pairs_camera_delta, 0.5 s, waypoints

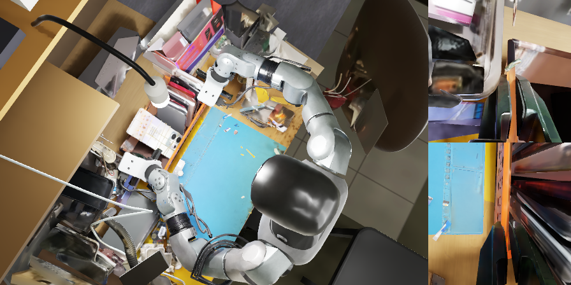R -26 -121 1130, -38 54 75, -86 -50 -8, 4. L -229 37 1107, -63 -40 66, 48 -88 -7, 4. Camera 1142, 0 -20 -98

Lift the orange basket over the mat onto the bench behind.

R: position x=+1 y=+4 z=+10 rotation rx=-0.1 ry=+0.4 rz=-0.5 grip=-4 | L: position x=+0 y=+4 z=+10 rotation rx=-4.8 ry=-3.0 rz=+0.5 grip=-4
